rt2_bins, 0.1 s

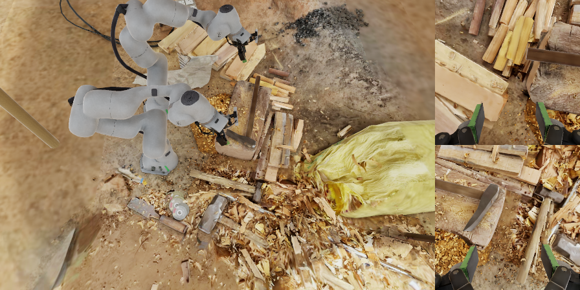R 346 -245 371, 44 0 -90, 3 -100 1, 88. L 502 323 290, 35 -2 -94, -9 -100 -1, 72. Camera 260 -875 1524, 3 45 -89, 100 -7 0

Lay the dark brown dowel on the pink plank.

0 128 128 128 128 128 128 0 146 136 117 130 132 124 66
